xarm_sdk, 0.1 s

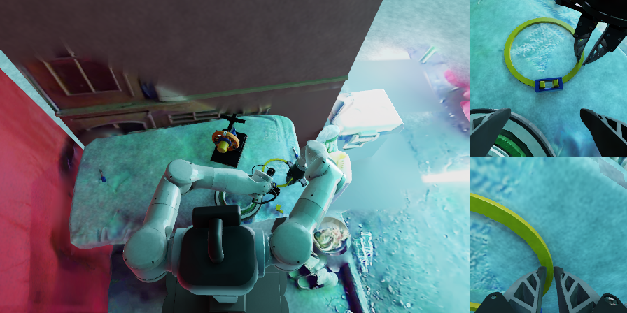R 415 -335 15, -15 31 -94, -90 -43 0, 11. L 373 -220 92, 36 -29 -89, -62 -78 1, 78. Camera -169 -33 1320, 50 -3 -86, -5 -100 0
right.set_servo_cartesian([415.1, -335.4, 15.3, 179.9, 19.9, -64.8])
right.set_gripper_position(110)
left.set_servo_cartesian([372.6, -219.7, 91.7, 179.3, -27.5, -38.1])
left.set_gripper_position(801)

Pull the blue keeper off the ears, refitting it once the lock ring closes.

right.set_servo_cartesian([415.1, -335.4, 15.3, 180.0, 19.9, -64.8])
right.set_gripper_position(0)
left.set_servo_cartesian([373.9, -223.3, 88.7, 179.3, -27.1, -36.1])
left.set_gripper_position(811)
